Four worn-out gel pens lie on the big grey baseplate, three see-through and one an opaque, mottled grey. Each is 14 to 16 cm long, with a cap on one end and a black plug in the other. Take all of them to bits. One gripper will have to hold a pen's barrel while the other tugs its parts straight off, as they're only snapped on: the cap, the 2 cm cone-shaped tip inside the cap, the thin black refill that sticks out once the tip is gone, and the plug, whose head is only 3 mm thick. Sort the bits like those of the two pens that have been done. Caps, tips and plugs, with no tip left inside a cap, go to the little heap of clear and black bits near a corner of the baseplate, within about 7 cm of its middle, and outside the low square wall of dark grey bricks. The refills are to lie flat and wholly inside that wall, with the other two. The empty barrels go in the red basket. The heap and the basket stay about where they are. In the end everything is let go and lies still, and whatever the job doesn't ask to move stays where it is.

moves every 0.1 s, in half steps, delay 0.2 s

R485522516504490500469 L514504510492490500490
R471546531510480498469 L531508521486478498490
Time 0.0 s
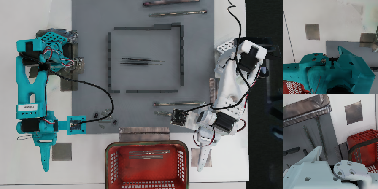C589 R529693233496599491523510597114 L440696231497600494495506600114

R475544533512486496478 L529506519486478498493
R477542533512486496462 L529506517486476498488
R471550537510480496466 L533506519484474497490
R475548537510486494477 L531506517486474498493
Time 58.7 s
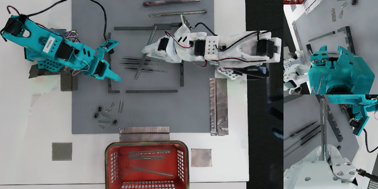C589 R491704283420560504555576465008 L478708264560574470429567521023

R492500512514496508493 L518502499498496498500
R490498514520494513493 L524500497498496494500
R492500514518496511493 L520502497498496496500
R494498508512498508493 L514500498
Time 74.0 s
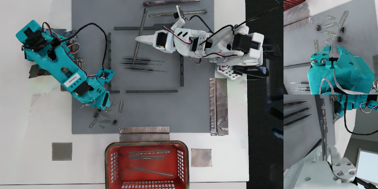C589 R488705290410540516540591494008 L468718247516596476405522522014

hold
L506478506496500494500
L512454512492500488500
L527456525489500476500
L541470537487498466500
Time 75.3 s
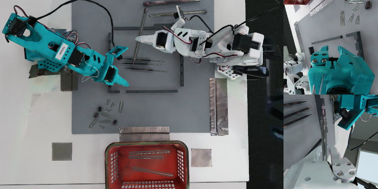C589 R488705290410540516540591494008 L484707262564571471431570518020

L520504545508484494500
L513504530508488498500
L509502526506492500494
L509496526508492498494
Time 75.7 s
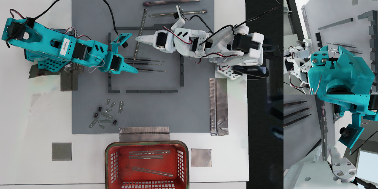C589 R488705290410540516540591494008 L488707270571568481434573514020

L509496524506492498500
L507496518504494498500
L508492510504496498493
L510488506502498498493
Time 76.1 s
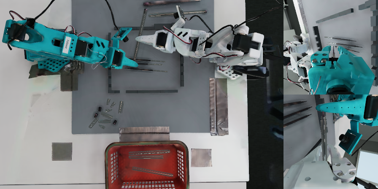C589 R488705290410540516540591494008 L489708274571569486433573514015

L510492512502496498500
L505498518502492500500
L504498514502494500500
L504496508502498500495
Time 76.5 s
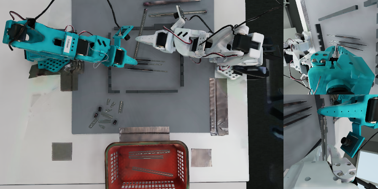C589 R488705290410540516540591494008 L491706275573568488433573513005

L504496506502498500495
L502498506
L502498506
L502498506
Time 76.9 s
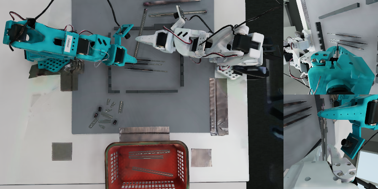C589 R488705290410540516540591494008 L491706275573568488434574512002

L502498504
L502498504
hold
hold
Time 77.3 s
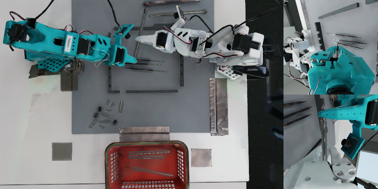C589 R488705290410540516540591494008 L491706275572568488433573513002

hold
R502500506500502500493 L498500496502504498499
R504500512500506500493 L496500490502508498499
R511500524500512500493 L491500476502514500499
R517500539502518500493 L483502463502520500499
R528500551500526500493 L476500453500526498499
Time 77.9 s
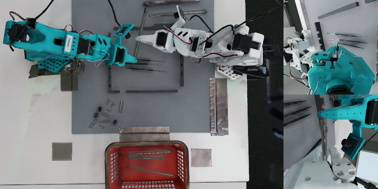C589 R488705290410540517540592494008 L491706276572568489433573515002

R534502551500528500493 L474502449500530500499
R525502533500518498493 L479502465500522500499
R523504525500516498493 L479502471500518500499
R525502525500516498493 L477502471500518500499
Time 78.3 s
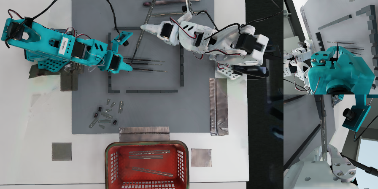C589 R492704299413539530538592489008 L487706269571568479437574524002

R527504525500516498493 L479504473500518500499
R523504521500514500493 L481504477500516500499
R518506513500510498493 L487504482500512502499
R516506511498508496493 L487502484500510500499
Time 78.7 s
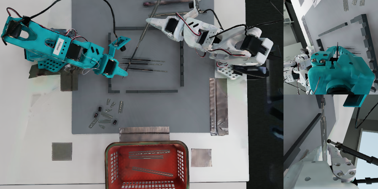C589 R495704303416539538537592486008 L484706265569567474439574529002

R518504513498510498493 L485502483500512500499
R520504513500510498493 L485504483500512500499
R520506513500510498493 L485504481500512502499
R518504511500508498493 L485504483500512502499
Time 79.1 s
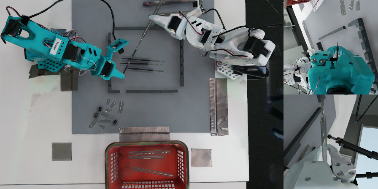C589 R497704305417539541535592484008 L483706264568567471440574531002

R514504506500506498493 L488504488500508500499
R508504504 L492504490500506500499
R508506504 L494504492500506500499
R508508502 L494502492
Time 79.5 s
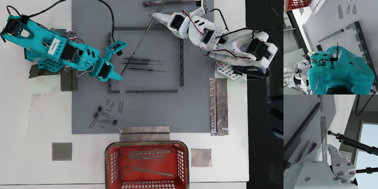C589 R499703306418538543535592484008 L481706263567568469441574533002

R508508502 L494502490
R508508502 L494502490
R506506502 L496502494
R504504502
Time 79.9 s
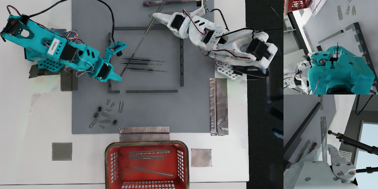C589 R499704306419539544535592483008 L481706262566568468442574534002

hold
hold
hold
hold
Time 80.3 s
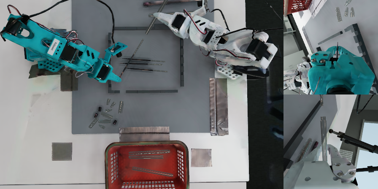C589 R500704306420540544536592483008 L481706262566568467442573535002

hold
L498506500512506510499
L496508500523514519499
L496510500527518523499
L496510500525518523499
L496512500525520525499
L496512500525520525499
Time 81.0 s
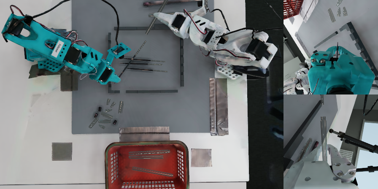C589 R500704306420540544536592483008 L480708262553581473438558553002

L496510502523522523499
L496510502523524521499
L498510504521526519499
L500510506521526519499
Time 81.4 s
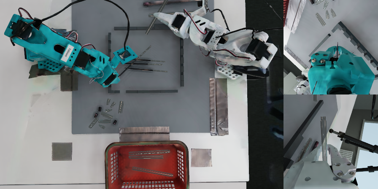C589 R500704306420540544536592483008 L479710262536591481442538572002

L502508506519526517499
L502510508517528517499
L500510510517528517499
L502510512516530515499
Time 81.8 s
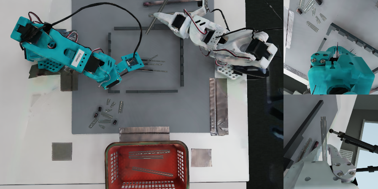C589 R500704306420540544536592483008 L478711262522597488458520588002

L504508512514530514499
L502508512512530514499
L502510512510530514499
L502512512509530516499
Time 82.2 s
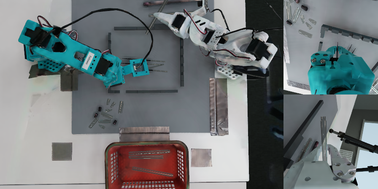C589 R500704306420540544536592483008 L479713263511599494480508598002

L502516512509530516499
L502518512506528514499
L502514510504516510499
L502512506502502506499
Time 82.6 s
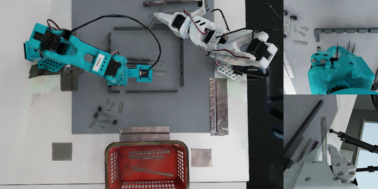C589 R500704306420540544536592483008 L479715264501600499505501600002

L502514504
L502516504
L502518504
L502516506
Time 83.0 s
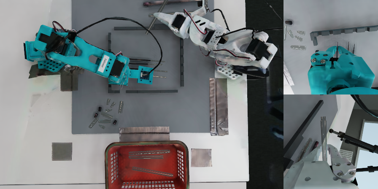C589 R500704306420540544536592483008 L479717264499600499507501600002

L500510506502500504514
L500504504500500502511
L502502504500498502508
L502502504
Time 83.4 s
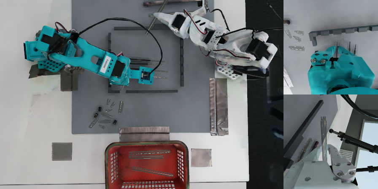C589 R500704306420540544536592483008 L479719264498600500507501600011

L502502504
L500502504
hold
hold
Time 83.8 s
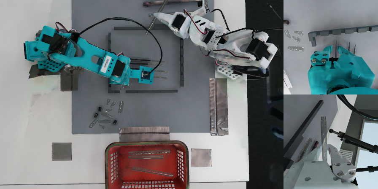C589 R500704306420540544536592483008 L479719265497600500507500600012

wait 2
L500488500498500496500
L502474500498500492500
L502464500496500492500
L502462500496500490500
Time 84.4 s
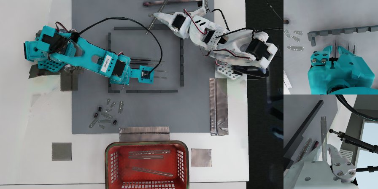C589 R500704306420540544536592483008 L479718265499600499506501600012

L502476498496454494500
L502488498496410498500
L500496500496400502500
L498496498496400504500
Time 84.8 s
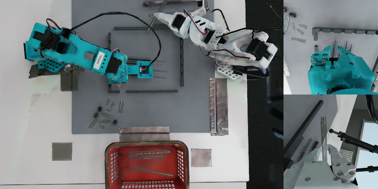C589 R500704306420540544536592483008 L479713265503600498473503596012

R489500470500484500493 L494494512494430496500
R480500441500468500493 L491492526493462484500
R472496427500460502493 L493490532493468480500
R472496427500460502493 L497490532493468480500
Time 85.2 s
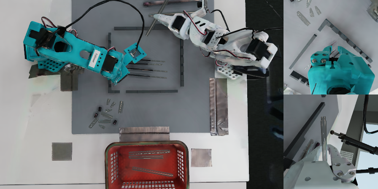C589 R498705301416540537537592486008 L478713268506600496430507571012

R475498425500460500493 L497490532493468480500
R473498423500458500493 L497490532495466480500
R473498425500460502493 L497490532495468478505
R471492425500462504493 L497490532495468478505
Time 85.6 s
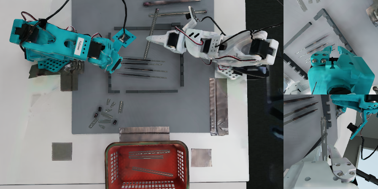C589 R495707287411544513544590496008 L476711275519598495417519553012

R474486451500476506493 L499492518496478486500
R474486451500478508493 L499492518496478486500
R468488435498470506493 L497492526497470482500
R476486453498478506493 L495492532497468480500
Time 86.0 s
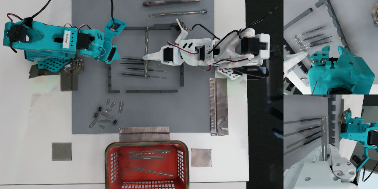C589 R492708276411545495545589504008 L475710280530595496412529537017

R487488482500492506493 L495492532497466480500
R490488492500498506493 L497490532497466480500
R490488492498498506493 L497492532497468482500
R488488492498498506493 L497494532497466482500
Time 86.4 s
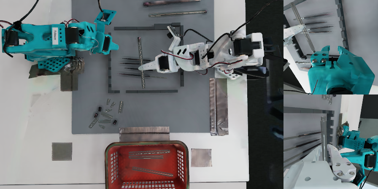C589 R490707271411545488544589508008 L475708287544590503411543516017

R490488492500496506493 L497494530497466480500
R494492496 L501492532499468478505
R494494498 L505492534501470478505
R496494498 L517492533501474476500
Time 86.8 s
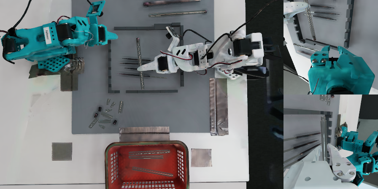C589 R489707270411543487543590508008 L474707293553584513416554495018

L529492531503478474500
L531498521503490482500
L528504511500498492500
L524504507500498494500
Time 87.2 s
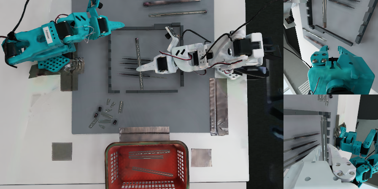C589 R488706270410542487542591508008 L480704299566572523429569487021

L512502504
L510502498500502496500
L516500495500504496500
L514502492498506496500
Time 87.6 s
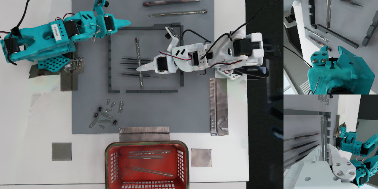C589 R489706270411543487542590508008 L483706300567571523430570487021

L516500493500506496500
L516502489500506496500
L516502489498506496500
L510500492
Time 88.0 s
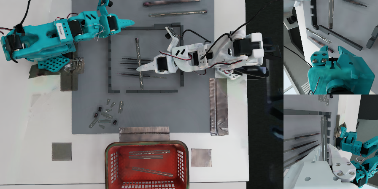C589 R489706270411543487542590508008 L485707300568570522431571489021

L506498494
L504496494
L504496496
L504496496
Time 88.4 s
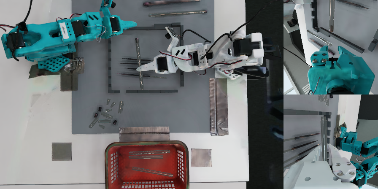C589 R489706270411543487542590508008 L486707300568570521430571489021

L504496496
L502496496
L502498498
hold
hold
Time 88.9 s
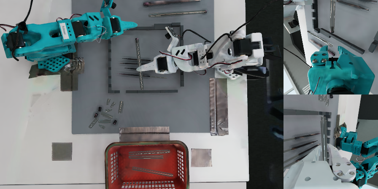C589 R489706270411543487542590508008 L486707299569570520431571489021

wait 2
L508504488498506498500
L515508478498510498500
L513512478496510502500
L509510484496506502500
L506506486498506500500
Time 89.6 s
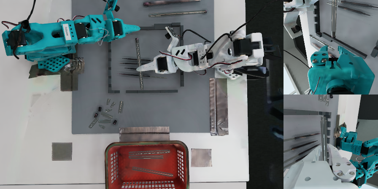C589 R489706270411543487542590508008 L489708296571568516432573492021

L504504486498506500500
L504504486496504502500
L504504492
L504500498
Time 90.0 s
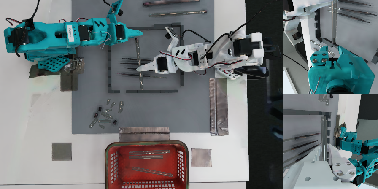C589 R489706270411543487542590508008 L490708293572568512432573493021

L502498498
L504498498500500500492
L504498500500500500492
L502498500500500502481
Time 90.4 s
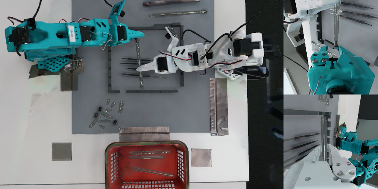C589 R489706270411543487542590508008 L491708293573568511433573493019

L500500500500500502485
L502498500500500500494
L500498500500500500494
L500498500500500500494
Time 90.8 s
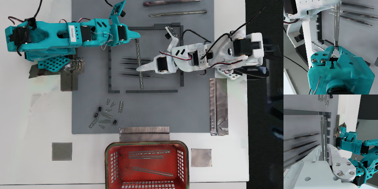C589 R489706270411543487542590508008 L492707293572568511432573493007

hold
hold
hold
hold
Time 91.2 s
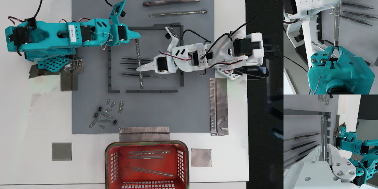C589 R488706270411543487542590508008 L492707293572568511432573493007

L498500512502496502494
L497500524506492502494
L497502530508492502494
L497500534508490500494
L495500534506488500494
R500502494 L493500528504490500494
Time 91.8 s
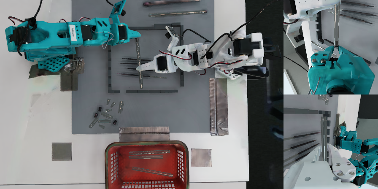C589 R488706271410543488542590507008 L492707294571569512431572494007

R500500494 L493500530504488502494
R502502494 L493502536506486502494
R500500494 L493500540506486502494
R502502492 L491500542506484502494
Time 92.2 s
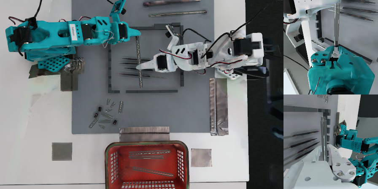C589 R488706271410543489542590507008 L492707295571569514431572496007

R500500506 L493504518504494502494
R498500508 L496506510
R500500506 L496506506
L496504506
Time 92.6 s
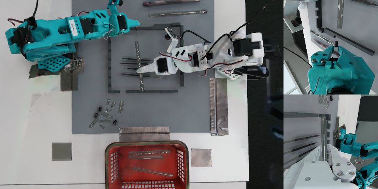C589 R489706269411543485542590509008 L491707301570568521432573491007

L496504506
L496504506
hold
hold
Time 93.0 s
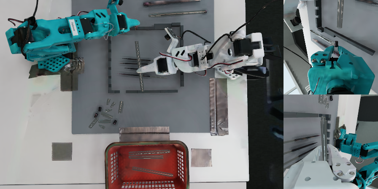C589 R489706269411543485542590509008 L491707302570568522432573491007

hold
hold
R505488478502488498493 L480502499498498506494
R510476454506476494493 L458502497496494514494
R512466438508468496493 L454500494496494514494
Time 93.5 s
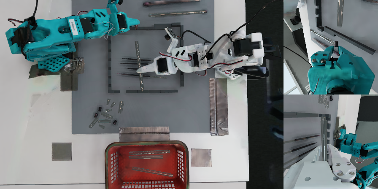C589 R489706269412545485544589510008 L490707302568570523430571490007

R512460430508464496493 L458496495496494510494
R514460430510464498493 L463500481490496510494
R514460430510464498493 L469502469486498508494
R510474456506478498493 L485500477490500502494
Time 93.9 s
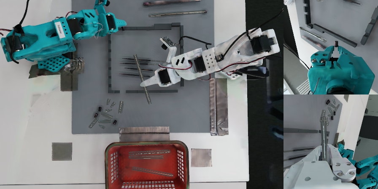C589 R492700256420551469545585526008 L480708300559578522423563485007

R510474454506478500493 L487502466486504504494
R516472441510470496493 L480506445478508509494
R512480454506478498493 L487502460486508504494
R514488452508476496493 L487502460486510504494
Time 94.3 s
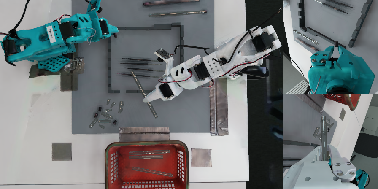C589 R494693246427554457539584539008 L476709293555583512420556478007

R518484439514468492493 L482506445480512511494
R514488452508478496493 L489504460488512508494
R514494452508478496493 L491502460490514508494
R518492437514470494493 L486504447484516511494
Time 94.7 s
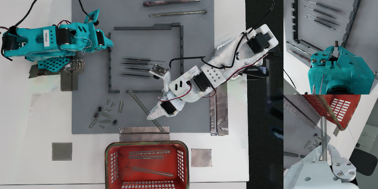C589 R496690237435558450534580549008 L473710285551586501416550478007

R516494451510476496493 L489502460490514508494
R516500451510478496493 L489502460490514510494
R520502435514472494493 L486504447487516516494
R518504445512478496493 L489504460492514512494
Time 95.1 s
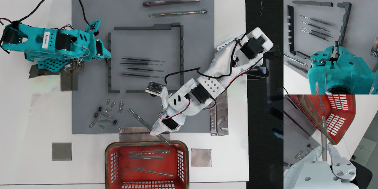C589 R499688227445563445527576559008 L471710277546588489412543481007

R516508447512478496493 L490504456492514512494
R520510435516474497493 L486504441491516516494
R518510451512480496493 L488504456496514512494
R516518455512482498493 L487504458496512512494
